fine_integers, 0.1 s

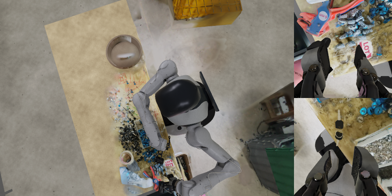R 217 265 126, -12 31 -94, 76 -58 -29, 33. L 283 474 166, 43 -17 -88, -38 -93 0, 35. Camera 279 64 1465, -6 -16 -99, -94 35 0
21739,26523,12638,-25325,-12062,-292,3265,28286,47449,16625,29091,-5725,7196,3542

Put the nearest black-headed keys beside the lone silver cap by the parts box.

done
